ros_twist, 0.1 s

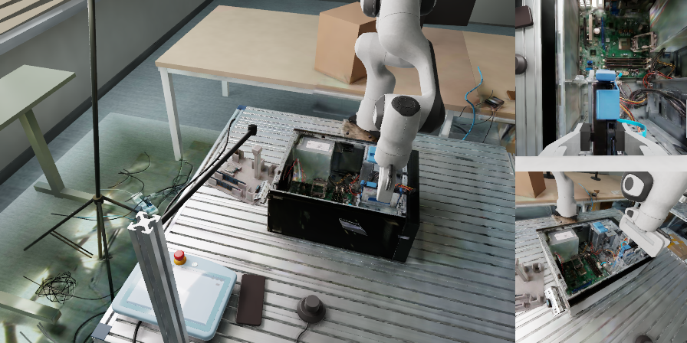R 475 425 202, 1 1 -100, -79 -61 -1, 23. Camera 1258 901 988, -44 -62 -65, -82 58 0

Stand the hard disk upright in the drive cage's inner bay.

twist: {linear: {x: 0.001, y: -0.002, z: -0.031}, angular: {x: 0.00, y: 0.00, z: 0.00}}
gripper: {position: 0.000}
